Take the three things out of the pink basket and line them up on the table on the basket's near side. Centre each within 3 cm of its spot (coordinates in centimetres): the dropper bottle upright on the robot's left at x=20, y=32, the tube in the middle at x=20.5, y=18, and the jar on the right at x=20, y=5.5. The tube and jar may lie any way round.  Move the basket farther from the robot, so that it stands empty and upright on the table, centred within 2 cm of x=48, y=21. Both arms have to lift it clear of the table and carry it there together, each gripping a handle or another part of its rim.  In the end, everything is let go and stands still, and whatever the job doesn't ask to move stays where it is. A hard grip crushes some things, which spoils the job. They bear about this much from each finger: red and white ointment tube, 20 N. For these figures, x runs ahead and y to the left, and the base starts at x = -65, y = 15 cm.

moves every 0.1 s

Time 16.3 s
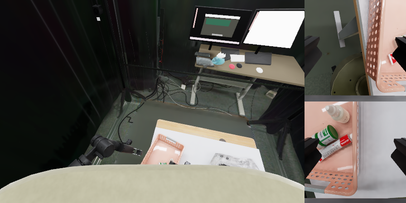C550 R538719304490595530585524454078e573633212 L478720329543589517585466459079e407640251 E500548

L531497472494509497500e507498507
L504499496
hold
hold
hold
R499506501500500500462 L501506502500500500461
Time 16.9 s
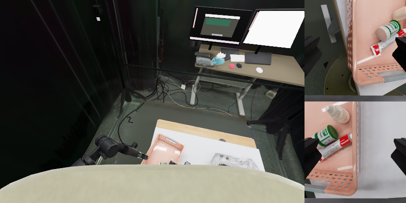C550 R538720303490595530586524454074e574633213 L483720324545588512582464456075e409640253 E500548

R499510503500501500462 L501511503500501500461
R499511503500502500470e512506510 L501511504500502500470
R498510503500502500490e515508511 L501510504500502500489e492497514
R499509504500500500506 L502509504500501500507e490497514
R499505503 L500506502500501500505
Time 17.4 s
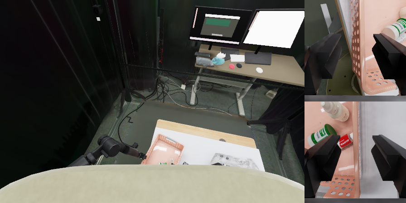C550 R536725304490595529584524452038e577635216 L483725326545588511581464454039e407639257 E500548

R500505502500500500495 L502505502500500500495
R500507502500500500495e510504507 L503506501500500500495
R499507502500500500495e512505509 L504506501500500500495
R500506503 L504505501
R500505502 L503505501e495498508
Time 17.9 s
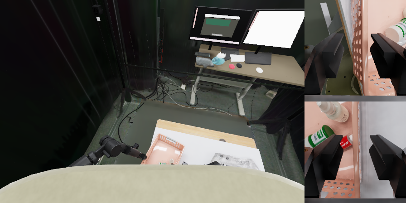C550 R536728305490595529584524452033e580636219 L484728327545589510581464454033e408639259 E500548

R499505502 L502504501e493498509
R499504502 L501504502
R500504502e508503506 L502504501
R500504501e509503506 L502503501
R501503502 L502503500
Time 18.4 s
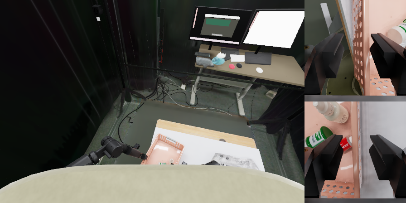C550 R536730306490595529584524451033e581637221 L485731327545589511581464454033e406638261 E500548

R499503501 L502503500
R499504501 L503503501e496498507
R500504501 L502503501e495498508
R500503502 L502502502
R500503501 L501503501
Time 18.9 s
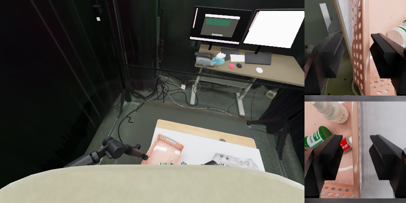C550 R535732306490595529584524452033e582637222 L486733327545589511581464454033e406637263 E500548

R500503501e506502505 L502502500
R499503501e506502506 L502503500
R500503502 L502503501
R500502501 L501501501e496498506
Le495498505
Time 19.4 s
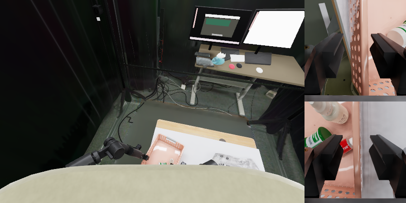C550 R535733307490595529584524452033e583638224 L487733327545588510581464454033e406637264 E500548

hold
hold
hold
R500501500500499500496 L504501498500498500496
R500502500500497500495 L508501497500496500500
L506501497
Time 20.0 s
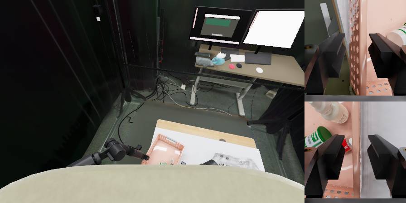C550 R535734307489595529585524453028e584638224 L488734327545589512582464456029e407637264 E500548

R500500501500499500490 L502500499500500500490
R500500500500499500490 L501500500500500500495
R499500500500499500490 L500500500500500500490
R500500500500500500492 L500500500500500500491
R500500500500500500493 L500500500500500500495
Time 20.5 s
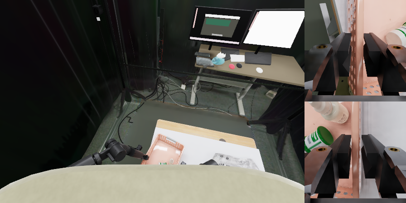C550 R535734307489595529586524454010e584638225 L489734327545589512582464456012e407637263 E500548

R500500500500500500494 L500500500500500500494
R500500500500500500495 L500500500500500500495
R500500500500500500495 L500500500500500500495
R500500500500500500495 L500500500500500500495
R500497501500500500505 L500497500500500500505
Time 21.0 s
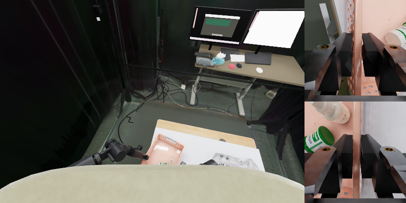C550 R535734307489595529586524454007e584638225 L489734326545589512582464456010e407637263 E500548

R500495500 L500495500
R500491500 L500490500
R500487500 L500487500e491499504
R503485502 L503485501500499500500e493499505
R506484505500499500500 L505484502
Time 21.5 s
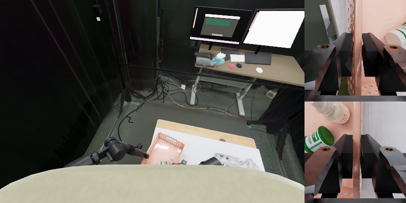C550 R535728308489595529586524455007e584638225 L489729327545588512583464457010e405637264 E500548

R504490504 L504490502
R501497502 L501497501
hold
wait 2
R504498503500498500500 L504498502500498500500
R509496507 L508496503500497500500
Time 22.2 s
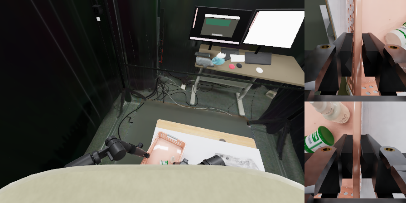C550 R537726309488595528587524456007e586639226 L491726327544589513583464458010e406637264 E500548

R511495509501497500500 L509495504500497500500
R510495509501497500500 L509495504500497500500
R507496506 L506496502
R507498507500498500500 L506498502500498500500e501498505
R510500508500497500500 L508499504500497500500e503498506
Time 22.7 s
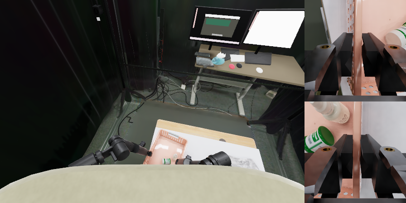C550 R542724313487595528589524460007e591640229 L495724329544589515585465462010e409637265 E500548

R512500509500497500500 L509499505500496500500
R511499509500497500500 L510500504500497500500
R511499510500497500500 L510500504500497500500
R510500509500497500500 L509499504
R510500509500497500500 L509500504500497500500
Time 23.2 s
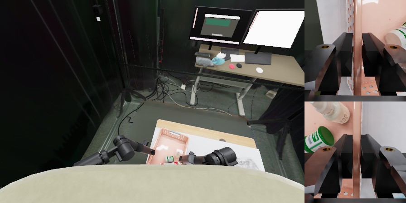C550 R548724318485595527591524465007e597640233 L500724331543589517587465466010e414636266 E500548

R510501509500497500500 L509501505500497500500
R510502510500497500500 L510501505500497500500e505496508
R511502510500497500500 L510501505500497500500e504496508
R511502510500497500500 L509502504500497499500
R510501509500497500500 L509501504500497499500
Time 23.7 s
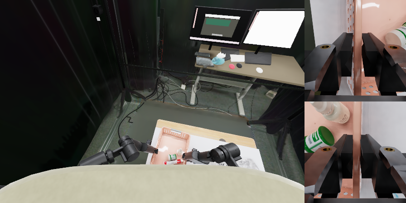C550 R553725322484595526592524470007e602640238 L504725333542589519589464471010e418634269 E500548

R509503508 L509504504
R509506509500498500500 L509506504500498500500
R509507508500497500500e512498510 L509506504500497500500
R510506509501497500500 L509505504500497500500
R507504507 L507503503e503496507
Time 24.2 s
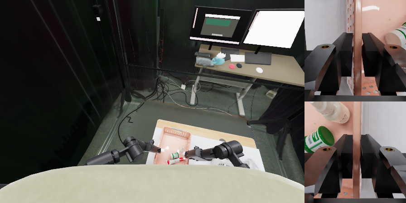C550 R558728326483595526593524474007e606640242 L509728335541589521590465475010e424632270 E500548

R505506505 L505506502500498500500e502496508
R505510505500498500500 L505510503
R505510505 L506510503
R503509503 L504508501
R501508501 L501507501
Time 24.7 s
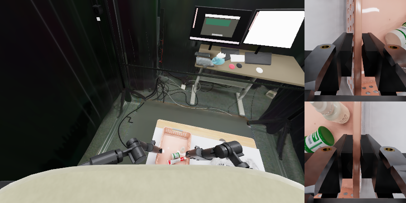C550 R560733328482595526594524476007e607640244 L511733336541589522590464476010e426630273 E500548

R500506501 L500506500
R499504501 L500504500
R499502500500499500519 L500502500500499500517
R500500500500499500519 L501500500500499500517
R500500500500500500516 L500500500500500500514
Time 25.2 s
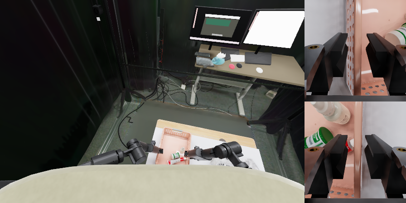C550 R560734329482595526594525476023e607640244 L511734337541589522591464477024e427630273 E500548

R500500500500500500505
hold
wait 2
R501493498500500500506 L497494498500500500505
R502487497500500500506 L495488497500500500505
R505477494500500500512 L490479494500500500512
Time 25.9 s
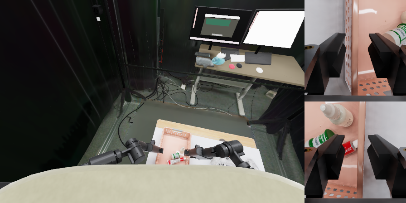C550 R560729329482595527594525477029e609639244 L510729336541588522590463477029e424631272 E500548

R507469491500500500510 L486472492500500500510
R504477496500492498516 L484478497500500500540
R501487502501485497512 L483487502500500500540
R500489507502483497508 L484489503500500500533
R500489506502482497500 L484488503500500500514
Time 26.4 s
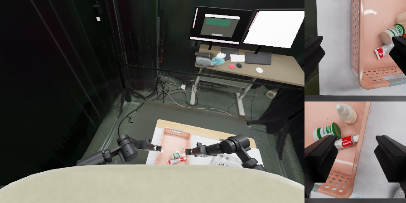C550 R561721328480595524597522494045e615638246 L503720336541588523590463478074e415635269 E500548

R500489506501483497500 L484489503
R500490506501483498500 L484489504
R499489506502482498500 L484488504
R500489506502483497500 L485488504
R500489506501483497500 L485488504
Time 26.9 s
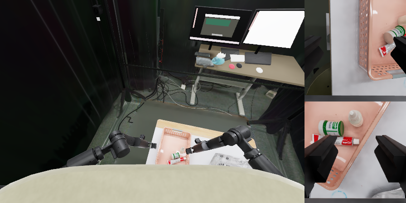C550 R561714331478595520594516530045e621634257 L494713337542588522590463478077e407635269 E500548

R500489506501483497500 L484488504
R500489506502483497500 L484489503e492501497
R499489506502482497500 L484489503e494501496
R499489506501482497500 L485489503
R500489507501483497500 L484488504
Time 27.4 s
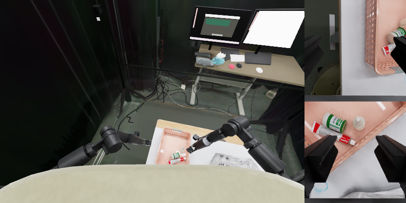C550 R560709334477596515579509560045e624630266 L486707339542588523590463478077e402636268 E500548

R500489507502483498500 L484488504
R499489506502483498500 L485488504
R500489506501483497500 L485488504
R500489506501483497500 L484488504
R499489507502483497500 L484488504
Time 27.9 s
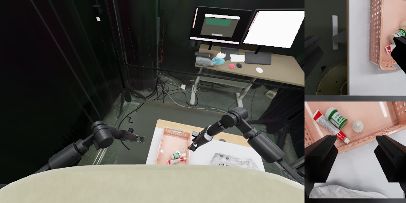C550 R560704337478597511559504581045e625626274 L479701341541588523590463478077e396635270 E500548

R499489506502483497500 L485488504
R499489506501483497500 L485488504
R499489506501482497500 L484488504
R500493504501490499500 L491493502
R500498501 L497499500
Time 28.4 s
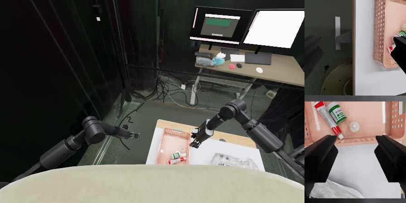C550 R561699340480598508533499594045e624621282 L471696343541588523590463478077e391633271 E500548

hold
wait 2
R498504502e497501500
R495516506e492504499
R491532508500501501500e486507498
R488544508e481509496
